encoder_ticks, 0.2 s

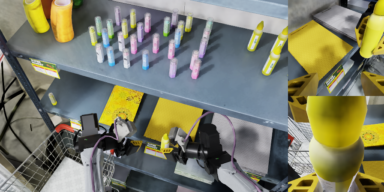R joints 31 76 38 7 -48 -24, 229 59 168, 10 93 -36, 99 -11 -1, 28. L joints 25 54 40 -50 65 62, 228 165 201, 55 -74 -38, -80 -59 -1, 51. Camera -223 32 1124, 56 13 -82, 23 -97 0
2404,2915,2475,2123,1506,1775,28,2331,2664,2507,1485,2787,2751,51

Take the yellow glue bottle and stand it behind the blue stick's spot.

2404,2915,2475,2123,1506,1775,18,2229,2653,2539,1407,2817,2770,52
